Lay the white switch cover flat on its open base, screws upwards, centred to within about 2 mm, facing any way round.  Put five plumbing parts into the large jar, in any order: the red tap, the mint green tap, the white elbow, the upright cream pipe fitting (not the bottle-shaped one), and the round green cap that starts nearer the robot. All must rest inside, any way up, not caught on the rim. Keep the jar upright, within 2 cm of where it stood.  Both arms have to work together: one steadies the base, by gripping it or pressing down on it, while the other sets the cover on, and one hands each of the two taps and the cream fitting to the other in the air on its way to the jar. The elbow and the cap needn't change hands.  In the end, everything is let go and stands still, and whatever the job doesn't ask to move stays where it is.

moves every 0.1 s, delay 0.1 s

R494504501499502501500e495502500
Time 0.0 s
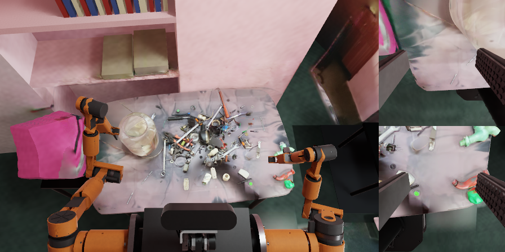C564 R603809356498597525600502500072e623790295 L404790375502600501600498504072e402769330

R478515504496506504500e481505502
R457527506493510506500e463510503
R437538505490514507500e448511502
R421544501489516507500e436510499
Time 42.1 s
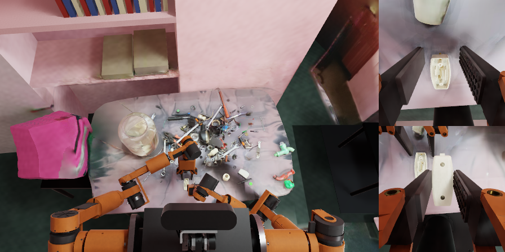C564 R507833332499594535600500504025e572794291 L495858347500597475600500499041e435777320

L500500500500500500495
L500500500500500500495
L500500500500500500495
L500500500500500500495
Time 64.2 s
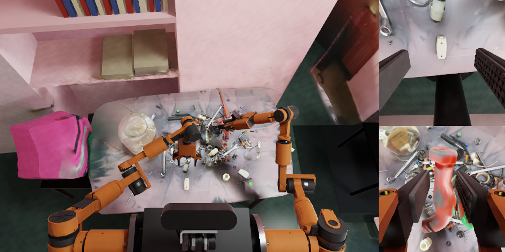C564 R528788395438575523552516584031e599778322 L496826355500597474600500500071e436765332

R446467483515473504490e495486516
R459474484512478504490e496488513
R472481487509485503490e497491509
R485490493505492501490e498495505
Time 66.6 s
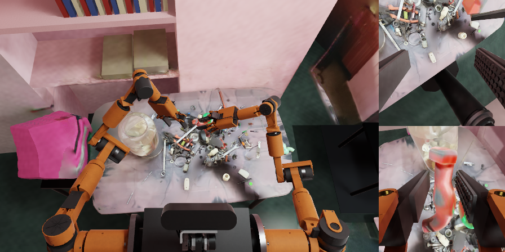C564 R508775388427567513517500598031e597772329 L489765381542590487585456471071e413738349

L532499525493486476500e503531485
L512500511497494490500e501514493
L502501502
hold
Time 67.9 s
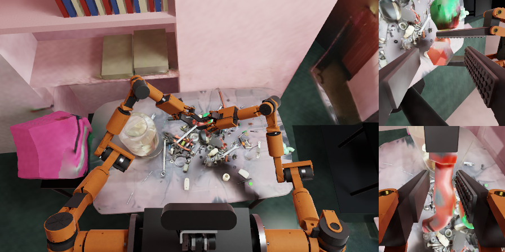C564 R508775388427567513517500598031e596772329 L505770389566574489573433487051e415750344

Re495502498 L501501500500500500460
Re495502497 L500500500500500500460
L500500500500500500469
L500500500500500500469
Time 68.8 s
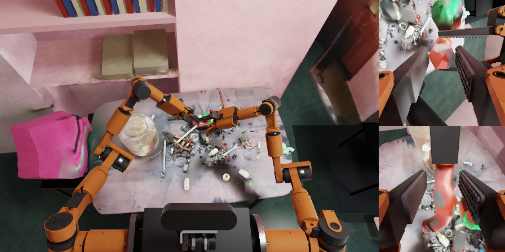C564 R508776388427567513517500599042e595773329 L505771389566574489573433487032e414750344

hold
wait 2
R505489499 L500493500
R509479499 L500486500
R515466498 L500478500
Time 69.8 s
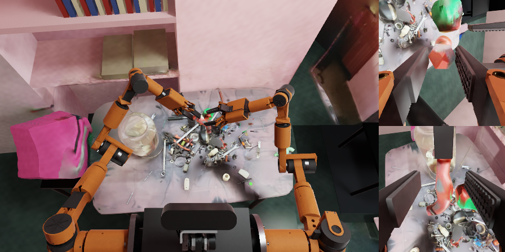C564 R516755386427567512517501599059e597763337 L506757389566574489573433487032e414742348

R502492501501500500506e493497502 L500496500
hold
hold
hold
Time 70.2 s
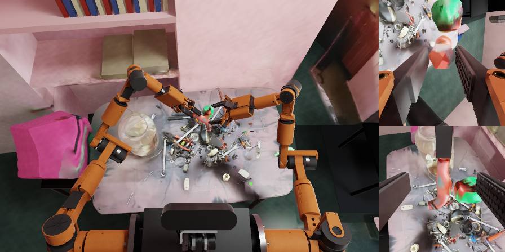C564 R518749386427567514517499598071e597759340 L506754389566574489573433487032e411739349

hold
L491501501502501501490e494500500
L468502504510505505490e479498501
L439504506519510510490e460495501
L415506506523513516490e444492498
L399505502525516520490e435487495
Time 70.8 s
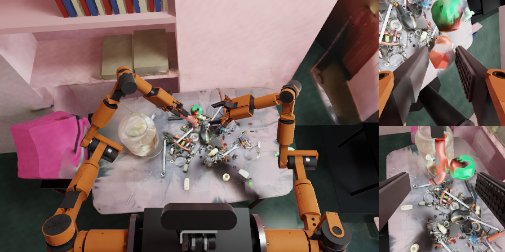C564 R518749386427567514517499598071e597759340 L482756390554584500578450462032e398737348

L393503496525518523490e432485489
L396501490522518525490e435483485
L408499487517516523490e443482483
L428497487511512519490e456485484
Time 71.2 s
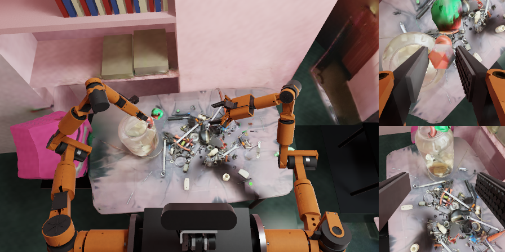C564 R518749386427567514517499598071e597759340 L439757386524595519572495430032e374731344

L456498491506507512490e474490490
L483499497502502504490e490497496
L497500500
hold
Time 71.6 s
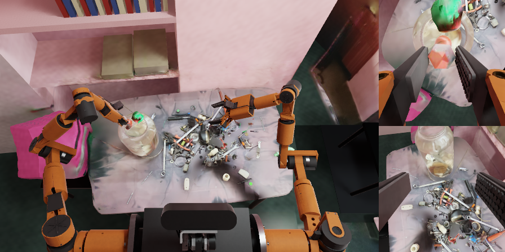C564 R518749386427567514517499598071e597759340 L428756383516596522567506426032e365728340

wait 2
R503505502501499499500e504501500
R510518507503498495500e513502499
R521537513505497490500e524504497
R535554518506496485500e536505494
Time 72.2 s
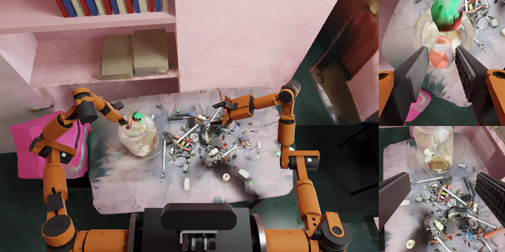C564 R521755388430570514514494599071e601760339 L428756383516596523567506426032e365728341

R549569520506495482500e545505490
R564581518505494480500e552505485
R581589514504493477500e558504481
R594593507502491476500e558501477
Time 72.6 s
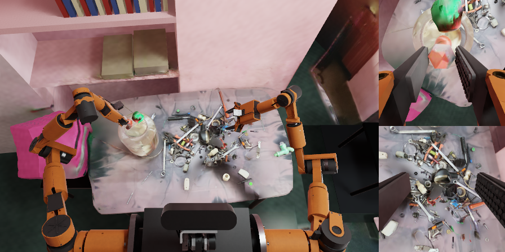C564 R544786396451586515501483598071e620762334 L428756383516596523567506426032e365728341

R605593497499490477500e558499472
R613587486497491478500e556497469
R613577477495492480500e551495468
R606565471494493483500e544493469
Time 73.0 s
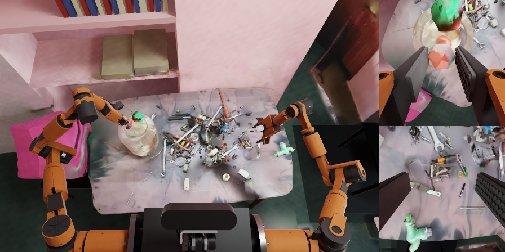C564 R595829392484598508477489597071e645761322 L428756383516596523567506426032e365728341

R590549470494494486500e535493473
R570535472495496490500e526494478
R541520482497498494500e515496486
R515507493e506498495
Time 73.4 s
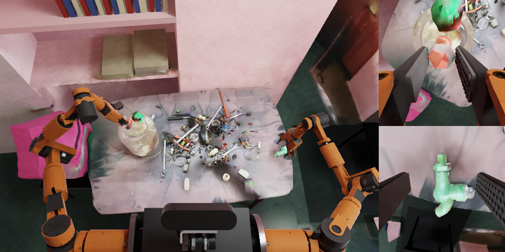C564 R626845382500600500471500596071e657759313 L428756383516596523567506426032e365728341

R502500499
hold
hold
hold
R499504504500499500479 L499505499
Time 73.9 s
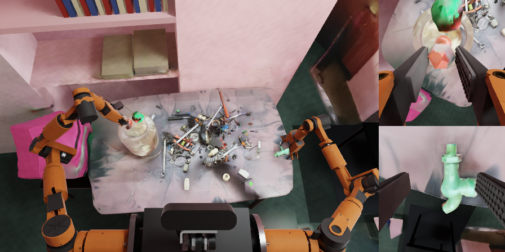C564 R627846381500600499470501595071e658759312 L428756383516596523567506426032e365728340

R499509507500499500479 L499510497
R498509508500499500485 L499512498
R498508508e485515501 L500512501
R498509504e485518497 L500512502
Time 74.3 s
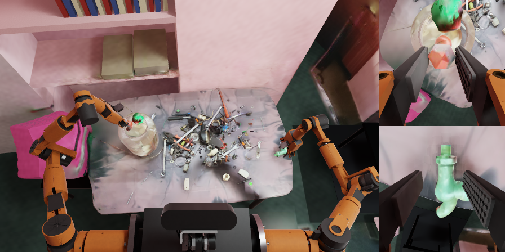C564 R626848385500600501468499595048e656760313 L428760383516596523567506426032e364731339

R497511499 L500512501
R499511498 L499512501
R500510500 L499512501
R500510500 L499512501500500501490
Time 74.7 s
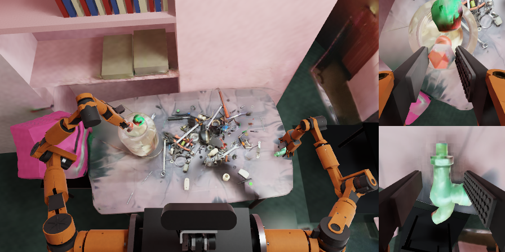C564 R625853385500600500468500595048e652765313 L428765384516596523567506426032e363734338

R500510500e493509496 L499512501
R500509500e492510496 L500512501499500501490
R499509499 L500512500
R500506499500500500460 L499512500499500502490
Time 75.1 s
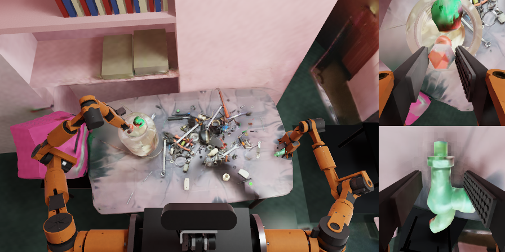C564 R625857384500600500468500595048e650767312 L427770384514597522567507426032e363737337

R500502500500500500460 L499512501
R500500500500500500463 L499512501498500503490
R500500500500500500468 L499512501498500504490
R500500500500500500468 L500511502498500503490e501497502
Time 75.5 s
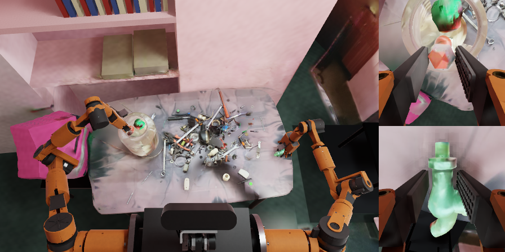C564 R625857384500600500468500595033e649767312 L427776385510598520567508426032e365738337

R500500500500500500468 L500511502498499503490e501497502
L502511502
L503511503499500502490
Re496505498 L502511502498500503490
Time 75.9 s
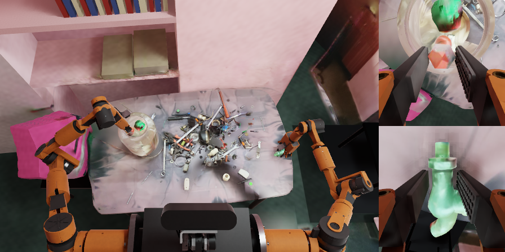C564 R625857384500600500468500595033e649768312 L427781386506598517567509426032e366738338

Re496505497 L502511502
R500495500 L502511503499500502490
R501489501 L502512503
R502489500 L502511502499500501490
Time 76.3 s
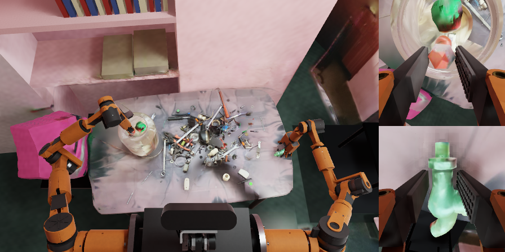C564 R625856384500600499468501595033e649768312 L428785387503599516567510426032e369740339

R501490501 L502511502
R500491500 L502511503499500501490
R500491500 L502511502
R500491501 L502511502500499501490
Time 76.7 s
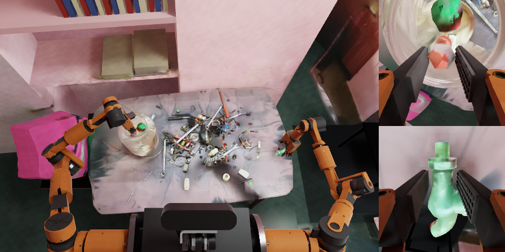C564 R625852384500600499468501595033e650767312 L429790388502599514567510426032e370742339

R500490501 L501512503e507511498
R501490500e497504497 L502512503e507512498
R501490500e497505497 L502512502
R499490501 L501511502
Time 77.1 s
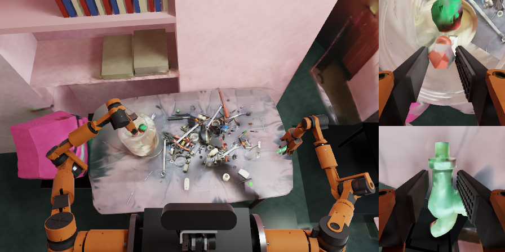C564 R626847385500600500469500595033e650767312 L430795389501599515567510427032e372746338

R500491500 L502511502
R501495500 L501507501500500501514
L500502500500500500513e504504500
L500500500500500500512
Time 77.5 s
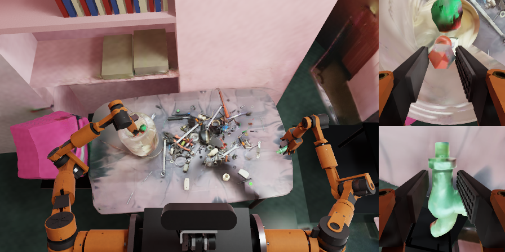C564 R625846384500600499468501595033e650767312 L430798390500599515567511427039e373747337

L500500500500500500505
hold
hold
hold
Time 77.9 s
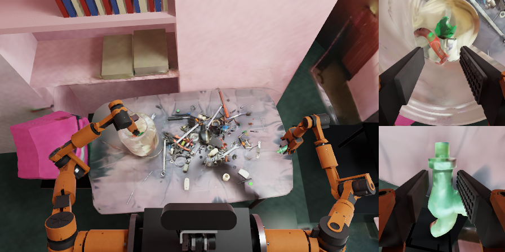C564 R625845385500600500468500595033e650767312 L430798390500599515567511427042e374748337

R500494500 L501493500
R500488500 L503486500
R499475501 L504474499
R500465501 L504464498
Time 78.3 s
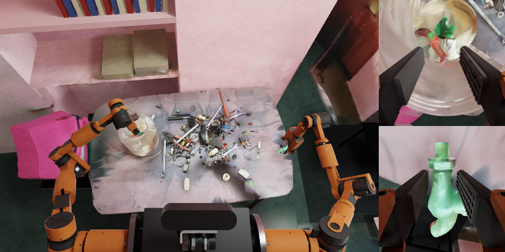C564 R625840384500600499468501595033e651765313 L431793389500599514567510426042e375745339

R500458501 L503458497500501500530
R500455500e501492507 L501455495500501500530
R500474501e498498504 L500474497500500500520
R500495500 L501493500500500500505
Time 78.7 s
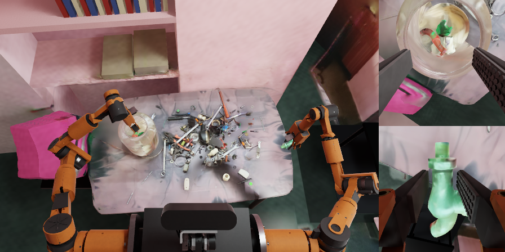C564 R626823385500600500469500595033e652762316 L432776388501599515567510426071e377737343

hold
hold
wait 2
R489498504501501502490e496502502
R460493513504502506490e483507509
